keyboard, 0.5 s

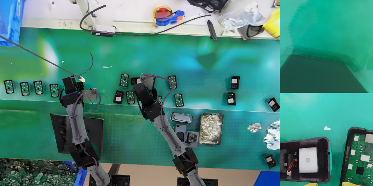R 33 1395 131, -7 81 58, 100 5 5, 17. L -308 1451 93, -11 98 17, 5 17 -98, 71. Camera 1489, 1 100 7, 100 -1 0

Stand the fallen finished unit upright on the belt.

R> d1 f6 w5 x1 L> z22
